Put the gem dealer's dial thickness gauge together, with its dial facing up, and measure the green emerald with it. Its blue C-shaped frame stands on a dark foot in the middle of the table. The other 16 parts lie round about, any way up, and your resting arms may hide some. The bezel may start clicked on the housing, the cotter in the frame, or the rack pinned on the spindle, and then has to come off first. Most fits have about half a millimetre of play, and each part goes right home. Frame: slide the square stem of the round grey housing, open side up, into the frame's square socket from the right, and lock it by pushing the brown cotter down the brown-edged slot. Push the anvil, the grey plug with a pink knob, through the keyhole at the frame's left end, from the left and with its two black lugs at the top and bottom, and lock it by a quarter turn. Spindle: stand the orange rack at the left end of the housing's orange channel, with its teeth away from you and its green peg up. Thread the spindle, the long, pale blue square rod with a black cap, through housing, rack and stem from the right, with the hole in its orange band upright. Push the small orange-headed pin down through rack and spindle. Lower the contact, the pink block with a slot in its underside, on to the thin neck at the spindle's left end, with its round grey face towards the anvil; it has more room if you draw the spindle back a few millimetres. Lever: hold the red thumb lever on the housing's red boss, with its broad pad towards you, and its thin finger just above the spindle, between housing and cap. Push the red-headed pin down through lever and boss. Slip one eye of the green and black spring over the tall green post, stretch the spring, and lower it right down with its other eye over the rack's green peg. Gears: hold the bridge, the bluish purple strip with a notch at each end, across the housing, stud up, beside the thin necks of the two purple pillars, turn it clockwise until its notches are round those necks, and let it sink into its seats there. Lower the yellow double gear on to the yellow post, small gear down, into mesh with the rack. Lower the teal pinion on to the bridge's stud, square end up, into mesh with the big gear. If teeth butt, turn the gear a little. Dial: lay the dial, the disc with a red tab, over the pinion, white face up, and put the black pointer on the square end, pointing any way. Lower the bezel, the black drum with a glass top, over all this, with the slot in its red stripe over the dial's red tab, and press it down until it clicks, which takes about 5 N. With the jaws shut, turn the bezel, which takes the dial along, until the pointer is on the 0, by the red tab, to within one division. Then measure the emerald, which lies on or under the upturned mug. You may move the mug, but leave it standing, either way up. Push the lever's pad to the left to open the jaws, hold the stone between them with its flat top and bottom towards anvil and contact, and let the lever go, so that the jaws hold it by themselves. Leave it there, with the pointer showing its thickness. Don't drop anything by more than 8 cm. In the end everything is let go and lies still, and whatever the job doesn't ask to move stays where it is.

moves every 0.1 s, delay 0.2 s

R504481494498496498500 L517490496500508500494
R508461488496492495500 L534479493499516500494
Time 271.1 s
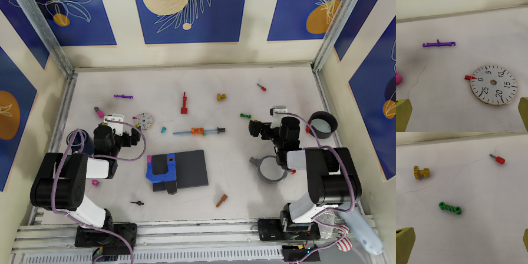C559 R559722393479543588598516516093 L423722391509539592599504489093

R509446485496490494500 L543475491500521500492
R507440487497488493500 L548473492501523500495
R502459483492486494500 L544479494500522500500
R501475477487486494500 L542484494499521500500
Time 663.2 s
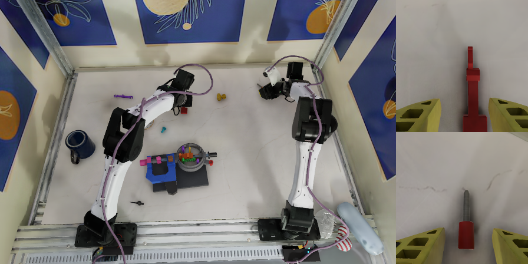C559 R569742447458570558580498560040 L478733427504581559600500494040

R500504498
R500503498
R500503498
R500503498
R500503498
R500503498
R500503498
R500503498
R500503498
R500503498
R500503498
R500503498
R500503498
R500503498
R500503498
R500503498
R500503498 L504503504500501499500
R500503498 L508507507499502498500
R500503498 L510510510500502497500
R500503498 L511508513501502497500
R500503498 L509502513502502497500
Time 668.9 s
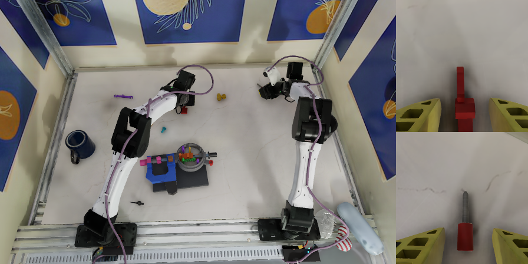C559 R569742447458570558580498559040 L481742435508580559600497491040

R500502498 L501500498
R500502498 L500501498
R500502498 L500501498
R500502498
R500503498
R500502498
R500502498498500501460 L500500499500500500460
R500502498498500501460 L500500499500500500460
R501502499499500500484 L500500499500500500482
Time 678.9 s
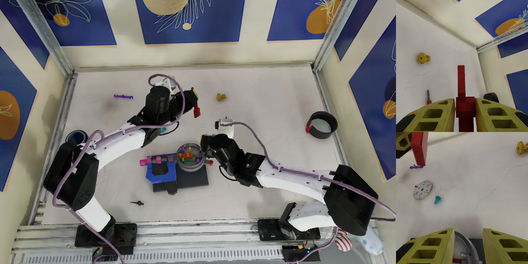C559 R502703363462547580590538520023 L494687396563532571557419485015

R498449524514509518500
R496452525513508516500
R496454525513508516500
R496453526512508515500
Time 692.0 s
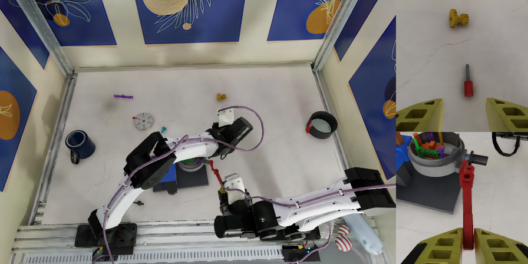C559 R515717323467554578593503538008 L522728393507558581599489499035

L502519498502497511500
L500518497502497510500
L499516496501498509500
L498513496501498508500
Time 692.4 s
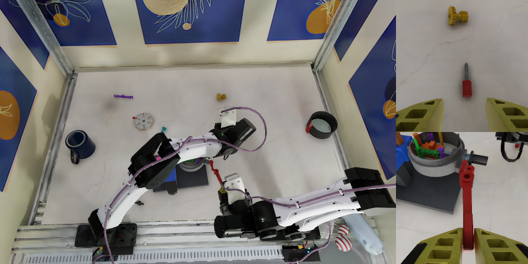C559 R515717323467554578593503538008 L524730393504558582600493500035

L499513497502498507500
L499512497502498507500
L499512497502498507500
L499511497501498506500
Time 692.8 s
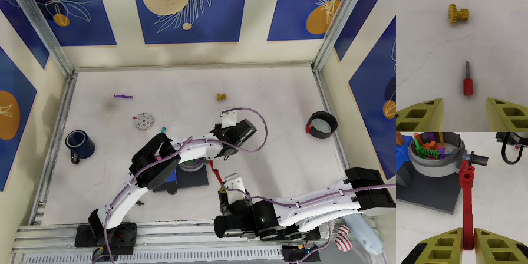C559 R515717323467554578592502538008 L524731393503558582600495500035

L498508497501499504500
L498502500
L498499501
hold
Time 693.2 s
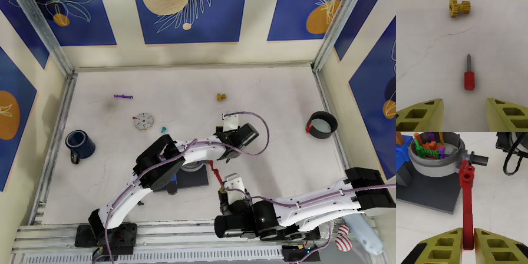C559 R515717323467554578592502538008 L524734392499557582600500501035

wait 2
L503506503495502500500
L506511506491505500500
L508513510490505499500
L508515511490505498500
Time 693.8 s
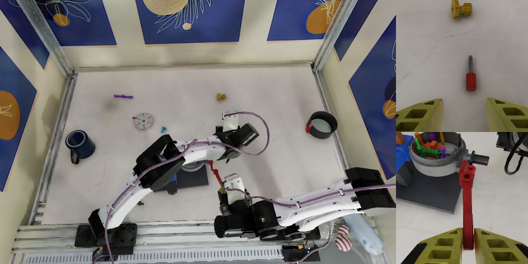C559 R515717323467554577592503538008 L523734392498557582600501502035

L502515513492503499500
L500515511494502499500
L500514509496502499500
L502513507496502499500
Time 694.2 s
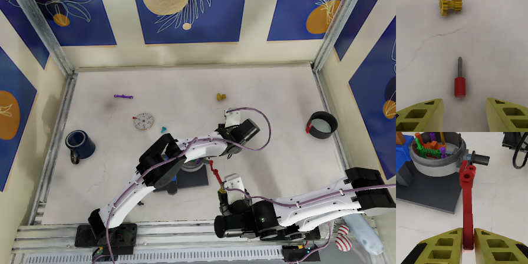C559 R515717322466554577592503538008 L526736395502561579600499498035

L503511507497502499500
L503510509497502498500
L502507508498501498500
L502508509498501497500
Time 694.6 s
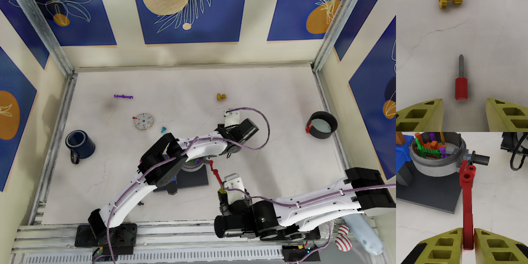C559 R515717322466554577592503538008 L526739396501562578600501498035

L502508509498501497500
L503507508498501497500
L504504508499501497500
L504502506499501496500
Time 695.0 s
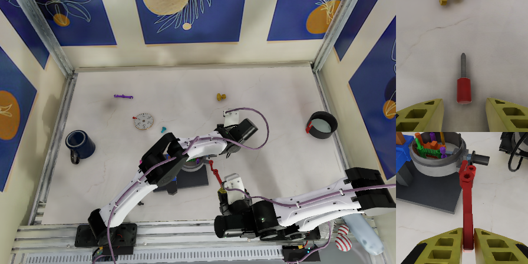C559 R515717322466554577592503538008 L525741397500563578600502498035

L504502506499501497500
L503502506499501497500
L503502505498501497500
L503502504499501497500
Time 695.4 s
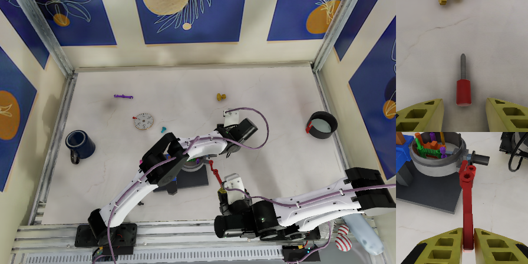C559 R515717322466554577592503538008 L526742398500563578600502498035

L502502503
L502502501
L501502500
L501502499
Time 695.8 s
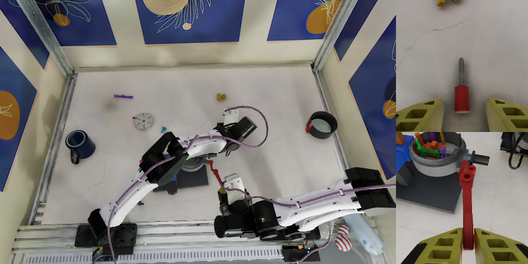C559 R515717322466554577592503538008 L526742399502564577600499498035

hold
hold
L499502499
hold
L499502499
L499502499
hold
L499502499
L499502499
L499502499
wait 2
L499502500
L498502501
L497502502
L496502503
L496502503
L496502502
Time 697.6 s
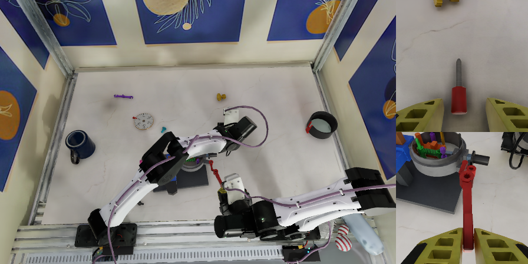C559 R515717322466554577592503538008 L527742399503563577600498497035

L496502502
L496502502
L496502501
L496502501
L497502500
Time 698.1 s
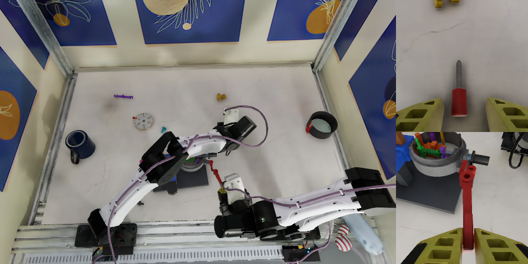C559 R515717322466554577592503538008 L527742400504563577600498497035

L497502500
L497502499
L497502499
L497502499
L497502499
L497502499
L497502499499500501464
L497502499499500501464
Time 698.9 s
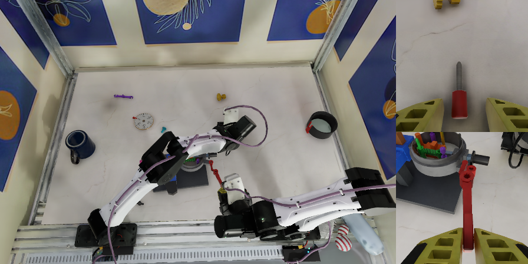C559 R515717322466554577592503538008 L527742400504563578600498497035

L500502498498501500485
L502502496498501500489
L502502496498501500489
L502502496498501500489
